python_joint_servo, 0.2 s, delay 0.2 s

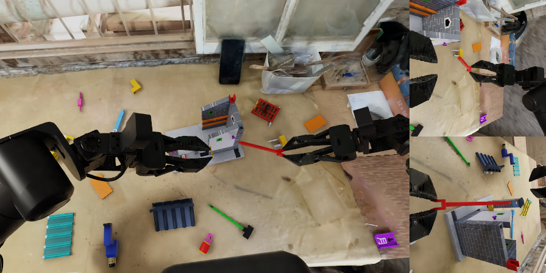R joints -48 -90 65 -111 -55 -2 56, 365 -228 106, 7 84 -54, 99 -11 -5, 16. L joints -39 56 -26 -140 62 55 -31, 345 -2 200, 11 -87 -48, -99 -11 -2, 19. Camera 164 16 718, 40 -3 -91, -7 -100 0
right.servo_j([-0.836, -1.564, 1.143, -1.934, -0.966, -0.032, 0.983])
right.gripper.move(0.016)
left.servo_j([-0.676, 0.983, -0.453, -2.442, 1.086, 0.963, -0.541])
left.gripper.move(0.019)

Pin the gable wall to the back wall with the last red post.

right.servo_j([-0.887, -1.396, 1.108, -1.931, -0.882, 0.014, 1.060])
right.gripper.move(0.000)
left.servo_j([-0.675, 0.981, -0.452, -2.443, 1.085, 0.962, -0.541])
left.gripper.move(0.018)
